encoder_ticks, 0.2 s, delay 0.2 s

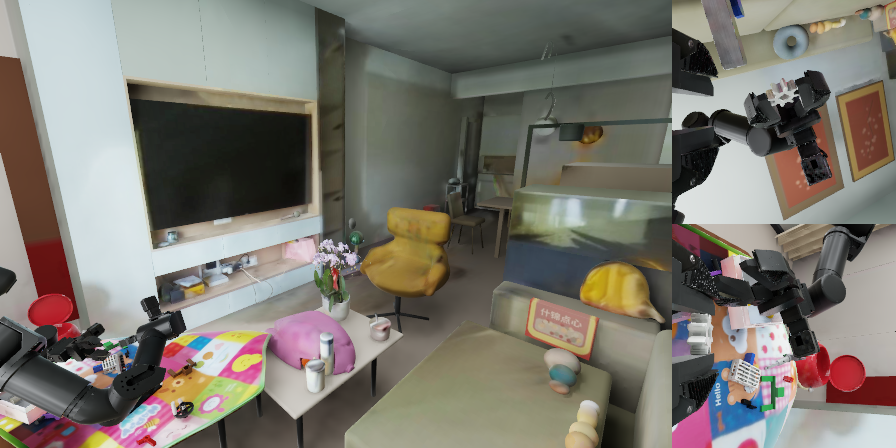R joints -36 -46 34 -110 -37 36 62, 411 -35 277, -8 90 -44, 99 2 -14, 35. L joints -14 44 -32 -96 102 49 -43, 339 15 270, 9 -97 24, -24 21 95, 28. Camera -243 -1218 1021, 89 39 -24, 41 -91 0
1642,1523,2439,800,1631,2453,2755,35,1893,2550,1687,953,3212,2604,1558,28

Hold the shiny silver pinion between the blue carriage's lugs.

1675,1544,2391,773,1601,2420,2787,0,1841,2522,1669,1028,3254,2671,1511,27
